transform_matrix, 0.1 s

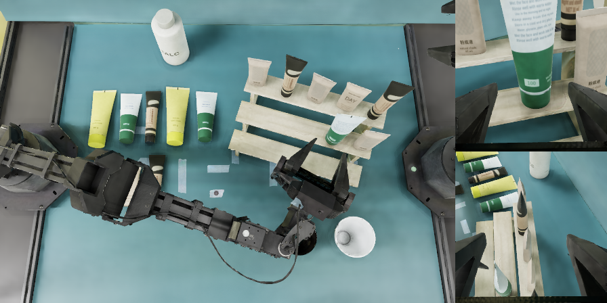R 90 -254 404, 33 80 -50, 92 -39 0, 62. L 14 -177 126, 88 -47 -5, -48 -88 -4, 56. Camera -173 -2 778, 27 3 -96, 2 -100 -3
right matrix: 0.197 0.922 0.334 0.090 0.463 -0.388 0.797 -0.254 0.864 -0.002 -0.504 0.404; gripper: 0.062
left matrix: 0.027 -0.475 0.879 0.014 -0.057 -0.879 -0.473 -0.177 0.998 -0.037 -0.051 0.126; gripper: 0.056

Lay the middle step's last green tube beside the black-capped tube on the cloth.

right matrix: 0.198 0.922 0.333 0.090 0.465 -0.388 0.796 -0.254 0.863 -0.003 -0.505 0.404
left matrix: 0.025 -0.477 0.879 0.013 -0.022 -0.879 -0.476 -0.178 0.999 -0.008 -0.033 0.147; gripper: 0.057
